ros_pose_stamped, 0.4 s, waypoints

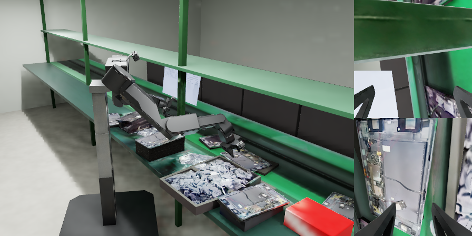R 616 -281 80, 42 9 -90, -82 -39 -42, 47. L 365 229 170, 92 0 -39, -39 -3 -92, 99. Camera 95 -1756 842, 13 93 -34, 99 -13 0
right_pose: {position: {x: 0.6158, y: -0.2814, z: 0.0801}, orientation: {x: -0.820, y: 0.529, z: -0.155, w: 0.155}}
right_gripper: {position: 0.0466}
left_pose: {position: {x: 0.3653, y: 0.2289, z: 0.1704}, orientation: {x: -0.599, y: 0.578, z: -0.397, w: 0.386}}
left_gripper: {position: 0.0993}

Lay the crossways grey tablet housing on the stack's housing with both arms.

right_pose: {position: {x: 0.6191, y: -0.2714, z: 0.0502}, orientation: {x: -0.818, y: 0.532, z: -0.149, w: 0.159}}
right_gripper: {position: 0.0480}
